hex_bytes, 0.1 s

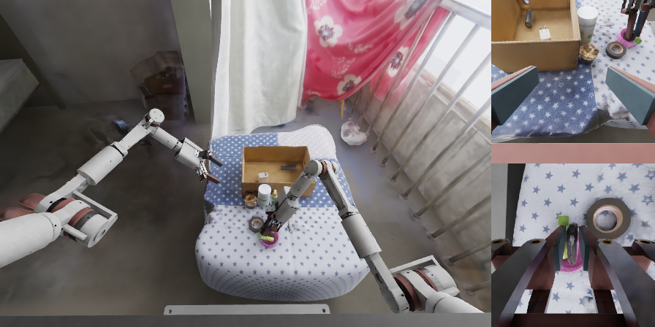R 69 801 381, -40 90 -17, -5 17 98, 16. L -102 713 576, 71 70 -7, -8 -1 -100, 78. Base. Camera 848, 0 75 66, 100 0 0

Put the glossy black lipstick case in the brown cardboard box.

800800800800800800DFC80080080080080080001E800800800
